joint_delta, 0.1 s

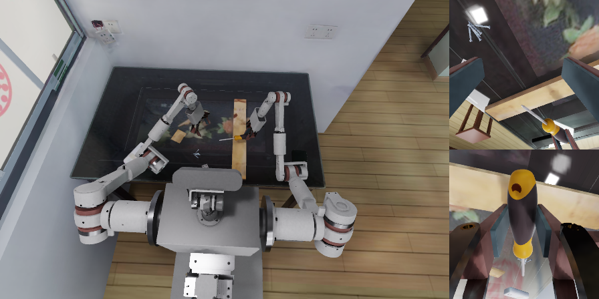R joints 146 -97 -92 -68 15 124 94, 533 -135 129, -5 26 -96, -98 -21 0, 27. L joints -132 -97 128 -87 -34 115 -115, 547 103 148, -4 -21 -98, 89 -45 6, 77. Camera -144 -47 1260, 46 2 -89, 5 -100 0

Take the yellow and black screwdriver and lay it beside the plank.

R532558482564548507338485 L496546528486479488632501
